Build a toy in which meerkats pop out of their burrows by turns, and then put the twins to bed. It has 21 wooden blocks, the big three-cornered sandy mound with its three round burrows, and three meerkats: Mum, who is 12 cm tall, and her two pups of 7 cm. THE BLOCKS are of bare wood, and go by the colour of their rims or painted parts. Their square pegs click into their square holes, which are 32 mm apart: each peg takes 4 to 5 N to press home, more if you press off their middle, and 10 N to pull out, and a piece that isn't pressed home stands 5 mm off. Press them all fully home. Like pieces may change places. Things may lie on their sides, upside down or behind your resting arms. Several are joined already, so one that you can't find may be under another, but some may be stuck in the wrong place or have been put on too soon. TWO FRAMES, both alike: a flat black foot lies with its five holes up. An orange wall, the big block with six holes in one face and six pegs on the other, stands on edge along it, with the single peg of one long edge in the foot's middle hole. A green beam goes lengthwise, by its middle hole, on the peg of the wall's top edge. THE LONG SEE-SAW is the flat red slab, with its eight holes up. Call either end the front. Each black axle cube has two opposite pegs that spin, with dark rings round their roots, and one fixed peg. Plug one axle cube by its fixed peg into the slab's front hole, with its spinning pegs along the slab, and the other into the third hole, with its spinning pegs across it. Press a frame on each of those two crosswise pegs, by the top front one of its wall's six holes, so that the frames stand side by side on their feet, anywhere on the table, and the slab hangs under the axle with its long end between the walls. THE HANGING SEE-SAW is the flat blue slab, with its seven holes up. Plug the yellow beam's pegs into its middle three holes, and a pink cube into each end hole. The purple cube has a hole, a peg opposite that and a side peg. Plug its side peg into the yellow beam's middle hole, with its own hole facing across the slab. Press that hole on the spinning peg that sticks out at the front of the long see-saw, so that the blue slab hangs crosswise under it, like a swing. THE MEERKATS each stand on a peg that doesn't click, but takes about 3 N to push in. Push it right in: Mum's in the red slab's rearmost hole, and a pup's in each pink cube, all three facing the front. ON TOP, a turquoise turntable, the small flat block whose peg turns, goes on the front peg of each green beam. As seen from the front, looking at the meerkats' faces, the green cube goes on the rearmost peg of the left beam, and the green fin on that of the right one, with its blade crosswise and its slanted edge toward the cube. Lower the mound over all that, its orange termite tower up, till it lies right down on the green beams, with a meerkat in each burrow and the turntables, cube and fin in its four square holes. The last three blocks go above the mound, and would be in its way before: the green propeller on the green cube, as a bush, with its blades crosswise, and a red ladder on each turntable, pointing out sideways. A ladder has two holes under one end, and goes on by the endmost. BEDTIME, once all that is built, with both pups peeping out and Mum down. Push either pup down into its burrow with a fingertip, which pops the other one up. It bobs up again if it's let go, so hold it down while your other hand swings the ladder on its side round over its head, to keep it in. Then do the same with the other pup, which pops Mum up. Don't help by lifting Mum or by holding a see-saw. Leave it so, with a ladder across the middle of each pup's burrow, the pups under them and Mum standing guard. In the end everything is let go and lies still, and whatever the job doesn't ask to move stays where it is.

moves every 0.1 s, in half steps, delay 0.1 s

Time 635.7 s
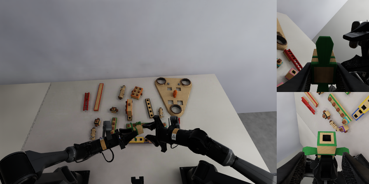C553 R507656315427555541524576440051 L495664318592504539532434432031

L502484494
L502484494504502495490
L502484494504502495490
L501484496
L502484497504502495490
L502484497504502495490
L501484496
L502484497
L502484497
R502502501 L502484497
R504506501497502500500 L502484497
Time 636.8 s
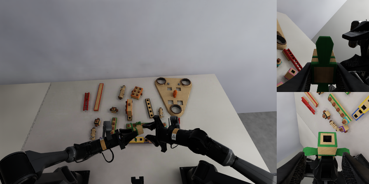C553 R507656315427555541524576440051 L495664318592504538531434432031

R507510500 L502484497
R509512501 L502484497
R507506500 L502486497
R506500499 L502488497
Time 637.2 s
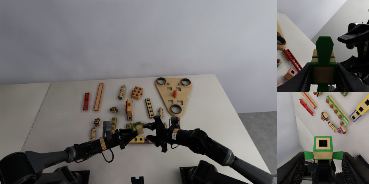C553 R508658316428556541524575438051 L495664318592503538531434431031

R496502502 L502492497
R488506506 L501494498
R479514512 L501494498
R471518516 L501494498
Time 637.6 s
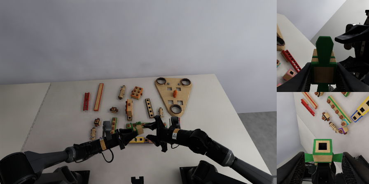C553 R508658316427555541522576439051 L495663317592503538530434431031

R476518510 L501494498
R477516508 L501496498
R478516506 L501496498
R477516508 L501496498
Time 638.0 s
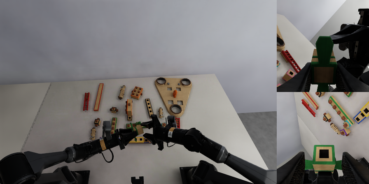C553 R504660319427554542522576439051 L495663317593502538530434431031

R484514506 L501496498
R485512504
R485512504
R485514504
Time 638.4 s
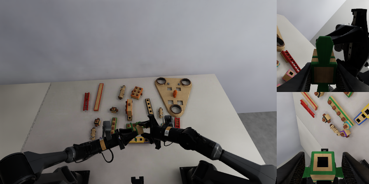C553 R501663321428555542522576438051 L495663317593502538530434431031

R485512504
R485512504
R487510501
R491506499
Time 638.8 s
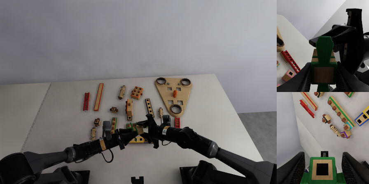C553 R499664322428555542522576438051 L495663317593502538530434431031

R495504496
R496504495
R496504495
R496504495
R497504498
R497504498
R498504496
